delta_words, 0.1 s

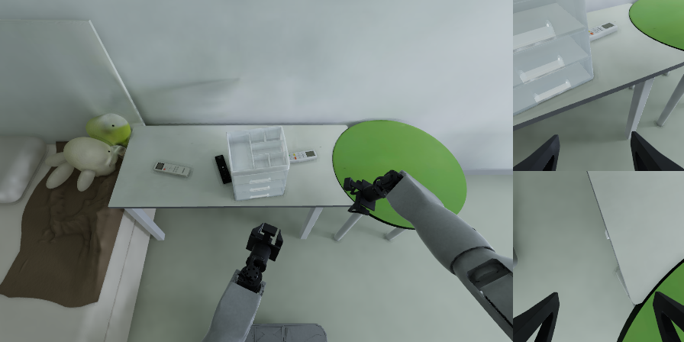R 382 908 430, -35 93 12, 32 0 95, 76. L 52 847 295, 33 42 85, 92 5 -38, 59. Base. Camera 999, 0 85 53, 100 -1 0

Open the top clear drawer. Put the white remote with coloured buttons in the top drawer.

R right 1 open 1 L left 1 down 1 tipaway 0 open 1 B501499502
